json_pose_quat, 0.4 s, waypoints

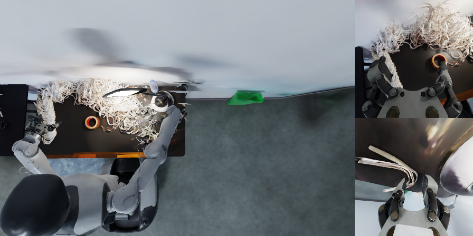R 509 -501 14, 11 -5 -99, 86 50 7, 42. L 461 336 251, 79 -23 -57, -30 -95 -3, 121. Camera 320 -509 1501, 10 0 -99, -2 -100 0
{"right": {"position": [0.509, -0.501, 0.014], "rotation": [0.060, 0.500, 0.864, 0.006], "gripper": 0.042}, "left": {"position": [0.461, 0.336, 0.251], "rotation": [0.058, 0.875, -0.139, 0.461], "gripper": 0.121}}

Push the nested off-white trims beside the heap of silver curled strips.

{"right": {"rotation": [0.059, 0.502, 0.863, 0.006], "gripper": 0.016}}
